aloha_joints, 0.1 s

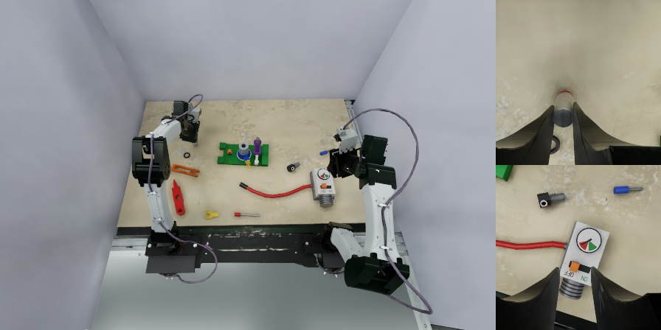R joints -12 53 57 -52 -22 -23, 240 -304 214, 67 25 -70, 33 -94 -2, 31. L joints -3 123 91 -29 7 10, 487 266 37, 46 -14 -88, -25 -97 2, 19. Camera -163 8 966, 48 0 -88, -1 -100 -1
[-0.049, 2.144, 1.581, -0.508, 0.120, 0.166, 0.22, -0.202, 0.927, 0.989, -0.914, -0.389, -0.397, 0.35]

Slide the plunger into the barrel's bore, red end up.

[-0.073, 2.040, 1.573, -0.506, 0.131, 0.119, 0.08, -0.194, 0.999, 1.037, -0.909, -0.457, -0.237, 0.35]
